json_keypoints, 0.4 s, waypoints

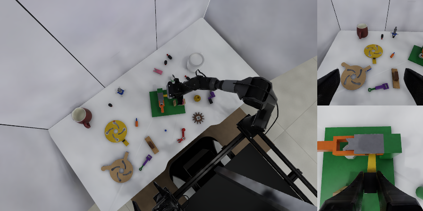R 392 -69 68, 28 44 -86, 85 -53 0, 18. L 111 309 282, 88 3 -47, 4 -100 1, 100. Camera 240 140 1022, 15 -12 -98, -63 -78 0
{"right": {"points": [359.1, -121.4, 170.5, 376.3, -58.8, 67.8, 408.4, -79.1, 67.8]}, "left": {"points": [5.3, 305.8, 338.5, 113.5, 249.2, 282.9, 109.3, 369.0, 282.0]}}

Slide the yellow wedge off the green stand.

{"right": {"points": [349.4, -136.2, 169.9, 369.0, -74.3, 67.6, 397.2, -92.3, 67.6]}, "left": {"points": [5.3, 305.8, 338.6, 113.5, 249.2, 283.0, 109.3, 369.0, 282.1]}}
